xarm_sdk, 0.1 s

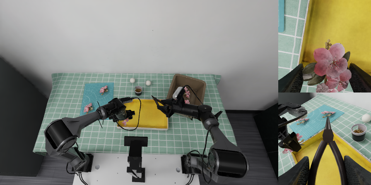R 270 -133 207, 40 81 -43, 81 -53 -24, 46. L 230 83 96, 12 -2 -99, 19 -98 4, 59. Camera -91 -25 926, 52 2 -86, 2 -100 -1
right.set_servo_cartesian([270.2, -132.6, 207.3, -151.2, -60.4, 31.4])
right.set_gripper_position(392)
left.set_servo_cartesian([229.7, 83.3, 96.5, 177.7, -6.4, 11.1])
left.set_gripper_position(503)

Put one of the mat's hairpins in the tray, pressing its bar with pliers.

right.set_servo_cartesian([270.2, -132.6, 207.3, -151.1, -60.3, 31.2])
right.set_gripper_position(253)
left.set_servo_cartesian([249.8, 79.9, 64.4, 182.1, -13.0, 10.0])
left.set_gripper_position(390)
